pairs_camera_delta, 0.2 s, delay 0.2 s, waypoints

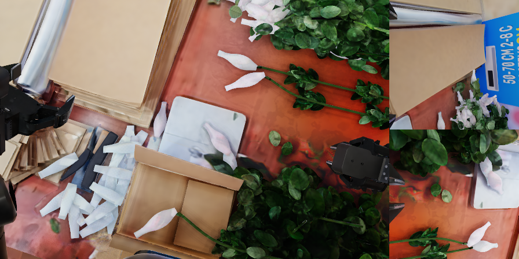R 287 55 882, -37 -12 92, 27 -96 -2, 24. L -257 -88 791, 42 -58 70, 86 50 -10, 107. Camera 1002, 0 -20 -98

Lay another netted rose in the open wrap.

R: position x=+36 y=-62 z=+43 rotation rx=+0.4 ry=+1.5 rz=+0.2 grip=+1
